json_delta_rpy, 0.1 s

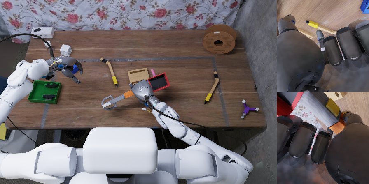R 462 -23 159, 54 4 -84, -77 -38 -51, 25, tips -53 -146 234, -51 -181 235, -23 -145 131, -4 -146 130, 13 -153 123. L 494 275 236, -22 -23 -95, 97 1 -23, 55, tips -66 141 220, -66 206 219, -29 158 121, -10 158 117, 5 162 110. Camera -166 -42 1252, 50 1 -87, 1 -100 0

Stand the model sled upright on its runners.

{"right": {"position": {"x": 2.5, "y": 6.4, "z": -5.8}, "rotation": {"roll": 0.4, "pitch": 3.3, "yaw": -1.9}, "grip": 0.00}, "left": {"position": {"x": 2.0, "y": 13.0, "z": -2.0}, "rotation": {"roll": 3.3, "pitch": -3.1, "yaw": -0.2}, "grip": 0.62}}
